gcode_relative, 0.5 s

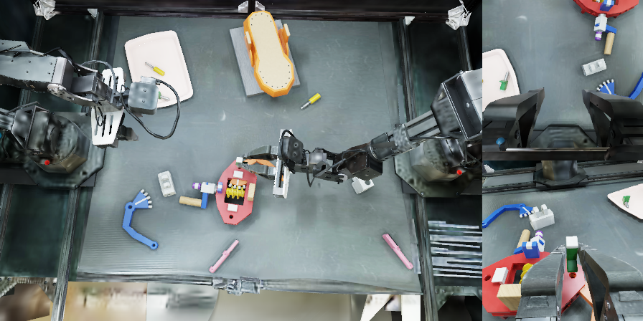R -44 16 102, 12 97 -22, 99 -12 -1, 11. L 2 241 198, 0 -32 -95, -100 0 0, 45. Camera -284 22 937, 28 0 -96, 2 -100 1

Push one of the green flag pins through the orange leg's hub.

T1 G91 G1 X0.6 Y-1.3 Z-3.5 A-1.0 B0.0 C-0.2 S0.0
T2 G91 G1 X0.0 Y0.0 Z0.0 A0.0 B0.0 C0.0 S44.9
